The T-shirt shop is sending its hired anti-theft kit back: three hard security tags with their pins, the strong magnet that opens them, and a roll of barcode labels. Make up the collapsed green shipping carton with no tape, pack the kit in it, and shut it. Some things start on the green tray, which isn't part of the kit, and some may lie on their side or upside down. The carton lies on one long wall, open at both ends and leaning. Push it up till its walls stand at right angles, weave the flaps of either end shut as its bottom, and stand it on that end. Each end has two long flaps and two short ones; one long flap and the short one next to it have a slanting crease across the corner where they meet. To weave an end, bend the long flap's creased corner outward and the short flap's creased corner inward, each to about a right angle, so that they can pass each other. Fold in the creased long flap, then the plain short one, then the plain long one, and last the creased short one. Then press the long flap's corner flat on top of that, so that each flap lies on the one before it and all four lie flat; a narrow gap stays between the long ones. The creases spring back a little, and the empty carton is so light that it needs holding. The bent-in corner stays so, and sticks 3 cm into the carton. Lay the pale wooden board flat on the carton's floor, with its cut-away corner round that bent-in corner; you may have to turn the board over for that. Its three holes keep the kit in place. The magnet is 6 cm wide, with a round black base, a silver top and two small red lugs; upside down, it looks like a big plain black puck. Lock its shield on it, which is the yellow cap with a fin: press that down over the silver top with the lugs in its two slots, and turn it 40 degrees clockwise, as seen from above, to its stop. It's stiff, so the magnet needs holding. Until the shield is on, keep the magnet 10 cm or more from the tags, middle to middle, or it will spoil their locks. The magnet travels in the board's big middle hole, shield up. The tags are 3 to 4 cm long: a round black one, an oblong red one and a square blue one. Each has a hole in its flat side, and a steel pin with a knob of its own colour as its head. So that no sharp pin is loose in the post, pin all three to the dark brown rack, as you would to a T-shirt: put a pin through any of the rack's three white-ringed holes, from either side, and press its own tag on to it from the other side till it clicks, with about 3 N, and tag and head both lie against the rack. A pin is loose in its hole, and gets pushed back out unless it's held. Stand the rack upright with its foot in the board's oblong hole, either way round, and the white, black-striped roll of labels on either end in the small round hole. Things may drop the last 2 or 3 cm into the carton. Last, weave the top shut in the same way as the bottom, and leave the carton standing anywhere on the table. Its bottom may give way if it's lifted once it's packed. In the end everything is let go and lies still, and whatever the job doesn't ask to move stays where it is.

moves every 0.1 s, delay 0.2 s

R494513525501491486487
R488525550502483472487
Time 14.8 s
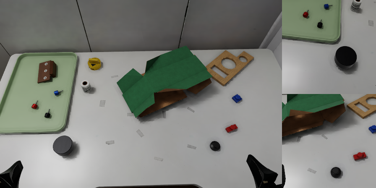C558 R571613281479549584598511517100 L421618274499562578599489510100

R484534570502474461478
R483533577502471458484
R482531578504469458478
R483531579506467458485
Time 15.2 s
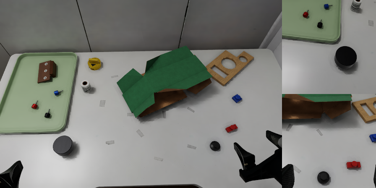C558 R566625298479559578590480539074 L421618274499562578599489510100

R483531579511467457478
R483530578514468459485
R488515557513478472492
R488514559517479470500
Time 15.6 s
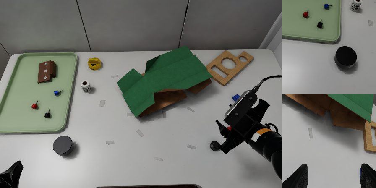C558 R559638321480565573551443565046 L421618274499562578599489510100

R487519565520478466500
R484525577526475457500
R483525581530475454500
R488513556524484468500
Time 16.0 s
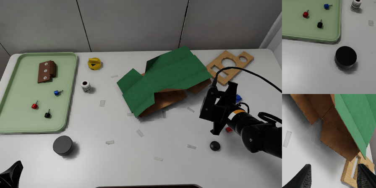C558 R554648341482559578508421561046 L421618274499562578599489510100

R494502530515493484500
R498496511507498495500
R500496506503500499500
R500496505
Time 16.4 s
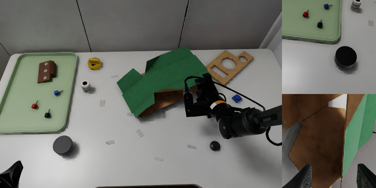C558 R550653353483548586477413544046 L421618274499562578599489510100

R500497505
R500498503
R500499502
hold
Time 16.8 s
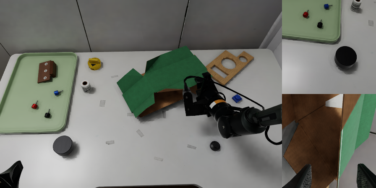C558 R550652354483547587477412543046 L421618274499562578599489510100

hold
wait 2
R499502508 L512503517498504495493
R497504517501499500500 L524506535495507491493
R496508523 L533508549493509487488
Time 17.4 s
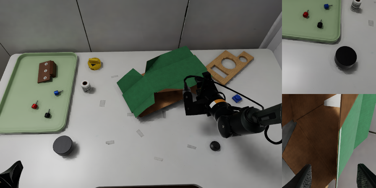C558 R550652355483546587477412542046 L421618275500562578599489509097

R497511524 L541507554494508485492
R498508516 L531503537497504489500
R499504507 L515501520500501495500
R500503501 L505500507
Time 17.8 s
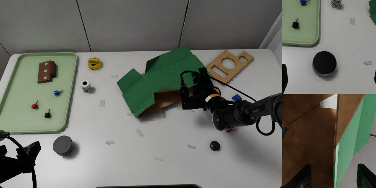C558 R549655362483545588478412541046 L431621290516567572597476501086

R500502499 L502501503
R500502499 L501501503
L501501502
L501501502
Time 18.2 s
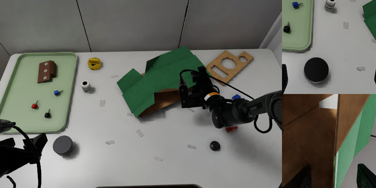C558 R549655363483545588477412541046 L432620291517567573597474501086

hold
hold
hold
R499500501499501500475 L509504508496503497492
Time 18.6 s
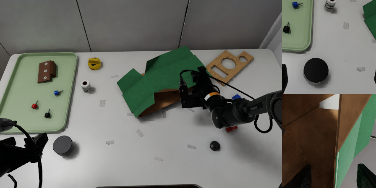C558 R549655363483545588477412541046 L432621292517567573597474501086

R499500502500501500475 L511503518497504494492
R499499503500501500486 L520503534496509489500
R500498503500501500478 L529500546497512484492
R500497503500501500479 L537498556497513482492
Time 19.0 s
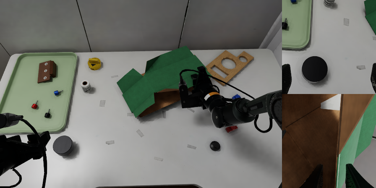C558 R548655363483546587477412542022 L435624295520571567596472501078

R500498501500501500492 L539496559498511483488
L537497557497510484492
R500498501 L538498556497511484488
L539498555497511484492
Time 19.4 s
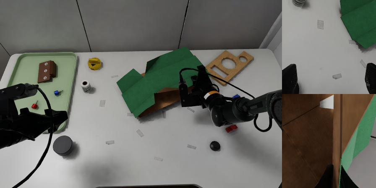C558 R548655364483546587478412542003 L446626313542570558588453491063

R497486501 L540499554496512484488
R494475502 L541496553496512483492
R481473504501489500498 L542496552495513483491
R469476507502479500498 L542496551495513482494
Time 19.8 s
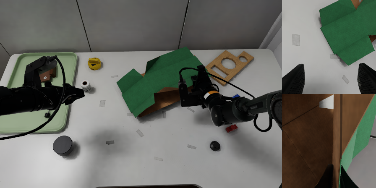C558 R548654363484547586477413543003 L456630332558566548579440487048

R457485508502470500498 L542495550495513482500
R451490508501467500498 L542495549495513482500
R449494508501466501498 L542494549495513482500
R449499507500467500498 L541493548494512482500
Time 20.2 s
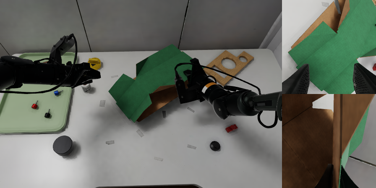C558 R536648366461546580467412534003 L468633350574558535566427483042

R450501506499467500498 L540492548493512482500
R449500505499467500498 L540492547493512482500
R473505499499477501498 L528490529495509486500
R497510492499487502498 L516489510498506491500
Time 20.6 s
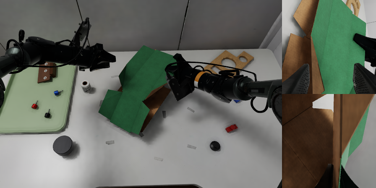C558 R520648368436547561456413520003 L479636369586547522551416482042

R513515489499495502498 L507486498500504495500
R518518490 L504484497501503496500
R513516490 L504484498502502496500
R508513492 L503485498502502496500
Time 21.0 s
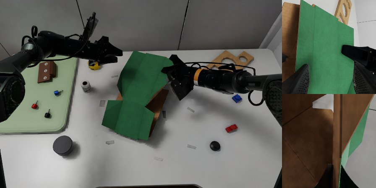C558 R521652367430547553454413516003 L482637372588544518546413484042

R503507494 L502488498502502497500
R501505495 L502490499502502498500
R500504496 L501493500
R500504496 L500496500
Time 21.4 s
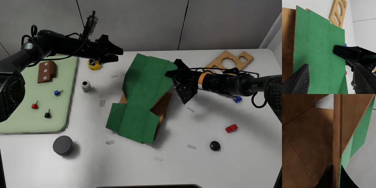C558 R523654366429546553455412516003 L483635371590541516543411483042

R500504496 L499498500
R500503497
R499503498
R499502499
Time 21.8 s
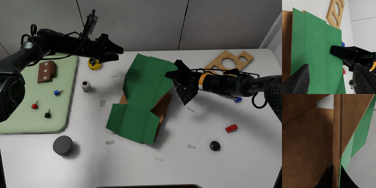C558 R523654365429546553455412516003 L483634372590540516543412482042

hold
hold
hold
hold
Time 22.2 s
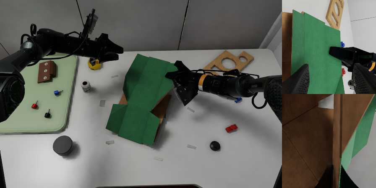C558 R523655365428546553455412516003 L483634371590540516543412482042

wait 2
R500500500500500501518 L514509504
R500501500500501501518 L529518507501499500500
R500501500500500500525 L527546508
R500499501501500500514 L520573507
R509493494501500500508 L508562506
R517487486 L502539504
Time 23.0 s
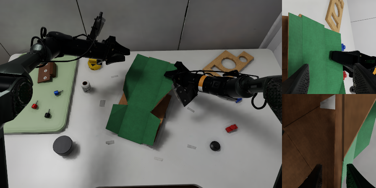C558 R523656365428546553456412517031 L491642373591539516542411479042

R524482481 L500516503
R526478479 L500505503
R517483486 L500505502
R508490492 L500505502
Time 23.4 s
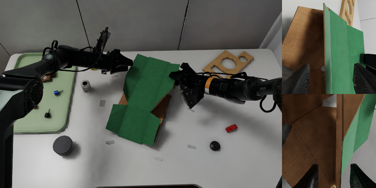C558 R530652360429546553456412517032 L491651373590540517542412481042

R502494497 L500505501
R500496498 L500505500
R500496498 L500504500
R499496498 L500503499
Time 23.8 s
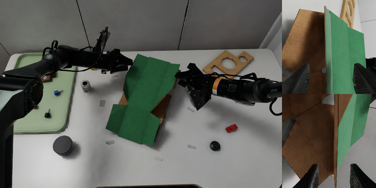C558 R532651358429546553456412517032 L491651374590540518543412480042

R500496499 L500503499
R500498499
hold
hold
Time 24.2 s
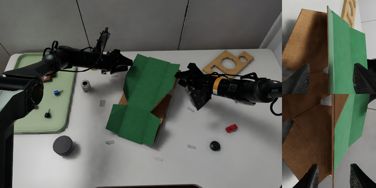C558 R532650358428545553456412516032 L491652374590540518543412481042

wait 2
R485489485500502489493 L509504500
R469478470500504478493 L519508501500501499500
R455478458500506471488 L526510502
R453483454499507469491 L529509504
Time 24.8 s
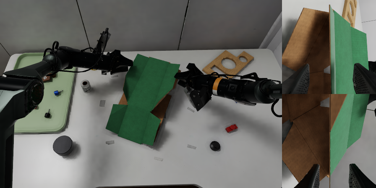C558 R528646353433551553448416515026 L492654374590540518543412482042

R457501454497508468488 L522502504501500499478
R460513455495509468492 L514497504500499499478
R463529459495509466492 L507493504500499499469
R465539461495509465495 L503492504500499499479
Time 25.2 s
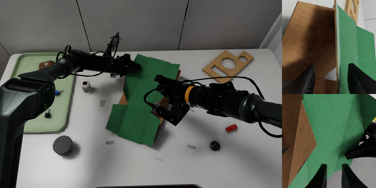C558 R511643337456571556422439516011 L500658374590540516543412481021

R467548462496510463493 L502493504501499499493
R468550462499511462500 L501495502
R470549463503513463500 L501494502
R472549464506515464500 L501495502
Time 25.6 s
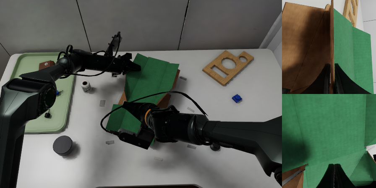C558 R497657323489582556406473522000 L500657374590540517543411482002

R485537478505511476500 L499488496
R498524490503507486500 L496481490
R505510497501504494500 L494477484
R504504498501504497500 L493474481
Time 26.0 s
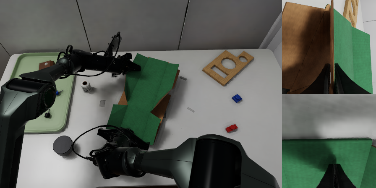C558 R489670314517578560405498530000 L500657373590540518543412482002

R504505495500503497500 L492477477
R503506494500503497500 L491480475
R503507493499502496500 L491483472
R504507493499502496500 L492485470498502499499
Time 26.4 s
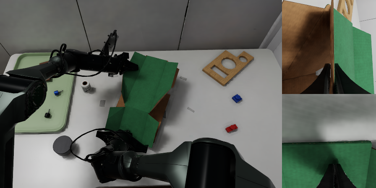C558 R488669313518577561405497531000 L497649369589540520544412480002

R505508493499502496500 L492489468497502499499
R506508494499502496500 L492491467498503499499
R507508495500503496500 L491494466498503499499
R507508496500503496500 L491497465498503499499
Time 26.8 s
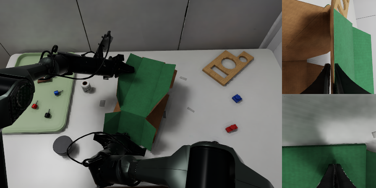C558 R486669310516578561405497530000 L494645361589540521544412481002

R508507497500503495500 L495499472499503499498
R509507497500503495500 L499501481499504500498
R509506500500503495500 L501502488500504500498
R509505501500503495500 L501502490500504500498
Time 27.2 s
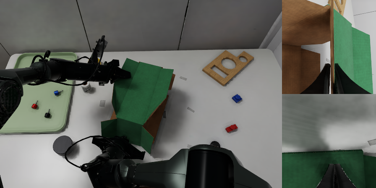C558 R485670308516578560405497530000 L492643355590539521543411483002

R509504501500503495500 L501502490500504500498
R509503501501503495500 L501502490500504500498
R509503502501503495500 L501502491500504500498
R509503502501502495500 L501502494
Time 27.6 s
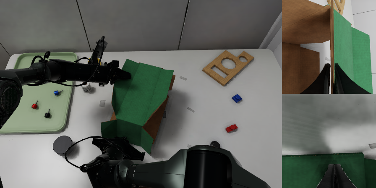C558 R485670307517578560405497531000 L492643354590539520542411483002

R509503502501502496500 L500502496
R508502502500502497500 L500501498
R506501502 L500502499
R504500502 L499502500
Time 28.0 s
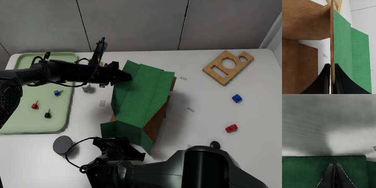C558 R487671307520577560405499532000 L492643353591538518541410482002

R502500501
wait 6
L498501498
L497501495
L497501496
L497501495
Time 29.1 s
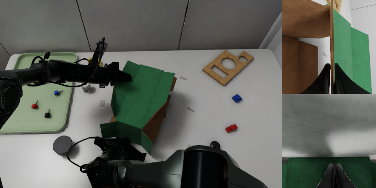C558 R487671308521577560406500533000 L492643352591538517541411482002

L496502494
L496502495
L497502499
L498501502
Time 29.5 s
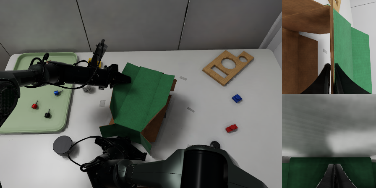C558 R488671308522577560406501534000 L492643349591539516541411482002

L498501502
L498501502
L498501503
L498501502
L499501502
L499501502
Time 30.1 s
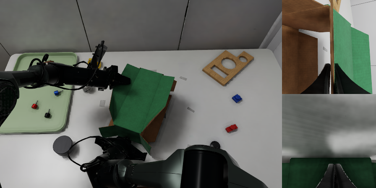C558 R488671308522577560406501534000 L492643349591539516541411482002

hold
hold
R496496492
R493491485
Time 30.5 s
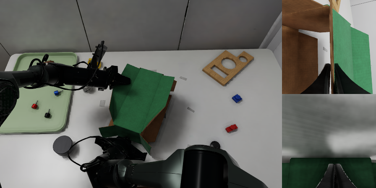C558 R488671308522577560406501534000 L492643349591538516541411481002

R493486478
R493482472
R502489468490508513500
R511497466481516524500
R519500465477524534500
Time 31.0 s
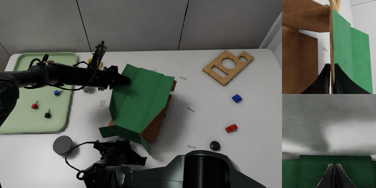C558 R488668302523578559406502534000 L492643349591538516541411481002

R520499466476529539500
R517491469479532542500
R514484471481534544500
R510477477484536545500
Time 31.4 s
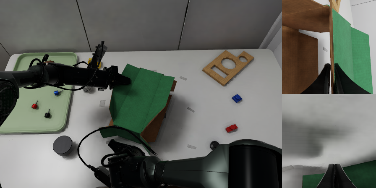C558 R499668292507595532423485562000 L492643349591538516541411481002

R507472483486538545500
R502467493488539545500
R499464501490539545500
R499461509492539545500
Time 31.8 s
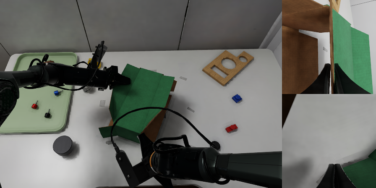C558 R506661287475595520465472589000 L492643349591538517541411481002

R502458515493539545500
R505456524495540544500
R507454531497540544500
R510452539498540544500
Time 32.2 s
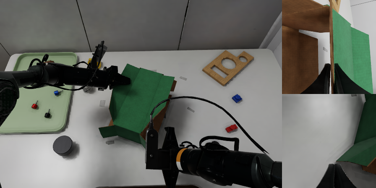C558 R509650291446579529518477596000 L491643349591538517541411481002

R512451543500540544500
R503466536500528531500
R494482527502516519500
R488494518502506509500
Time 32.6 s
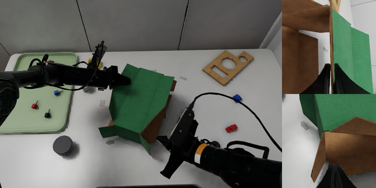C558 R512639303436556552561497579000 L491643349591538517541411481002

R486498514502502506500
R488493511502501505500
R491490507503501505500
R482485515503501505500
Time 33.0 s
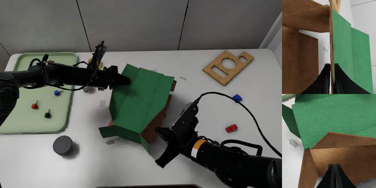C558 R510641306436554555565500576000 L491643349591538517541411481002

R473483525503500504500
R474483523503500504500
R483487515502500504500
R490489508502500504500 L502500498
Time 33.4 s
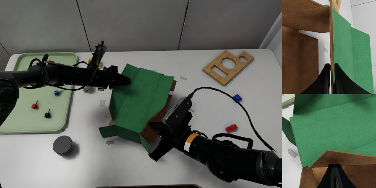C558 R505639311436553555565499576000 L490643350591538518541411481002

R492490505502500504500 L504500497
R497488498502501504500 L504500497
R502485490502501504500 L503500497
R506491480485507505500 L503500497
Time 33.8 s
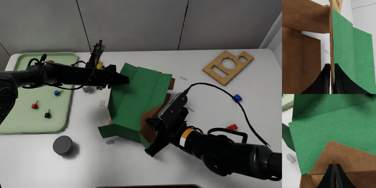C558 R505639312436553555565499576000 L490643350590539518542411482002

R509501471468513507500 L502500498
R508511466454518509500
R504513465450520512500
R502511466449522514500
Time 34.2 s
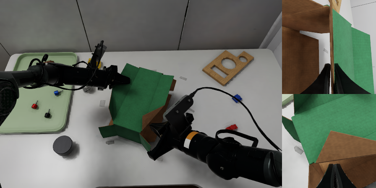C558 R509641305440566546573520566000 L491643349591538517541411481002

R501509468449523515500
R495507472450522516500
R489507476450521517500
R488503485466515512500
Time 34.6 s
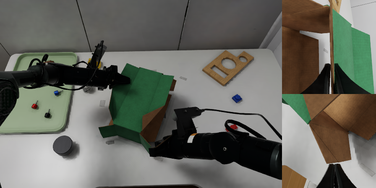C558 R512647294441579519581554523000 L491643349591538517541411481002

R490498493483507508500
R493495500495503504500
R495495503499502502500
R495495503
